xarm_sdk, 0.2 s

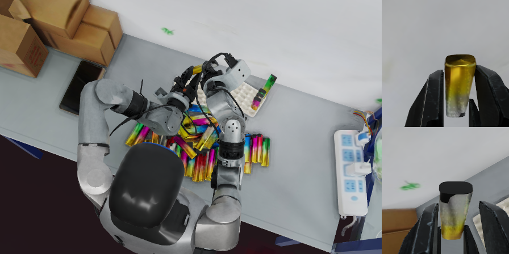R 393 7 170, 72 37 -59, -24 -66 -71, 28. L 379 43 144, 97 -9 -22, 22 65 72, 19. Camera -75 -104 1261, 27 9 -96, 33 -94 0
right.set_servo_cartesian([393.4, 6.8, 169.9, -129.7, -22.9, -45.3])
right.set_gripper_position(289)
left.set_servo_cartesian([378.8, 43.3, 144.1, 107.0, 40.9, 96.2])
left.set_gripper_position(200)

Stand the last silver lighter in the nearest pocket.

right.set_servo_cartesian([395.4, 8.6, 171.1, -129.8, -23.3, -45.3])
right.set_gripper_position(0)
left.set_servo_cartesian([378.4, 43.3, 144.7, 107.0, 41.1, 96.0])
left.set_gripper_position(0)
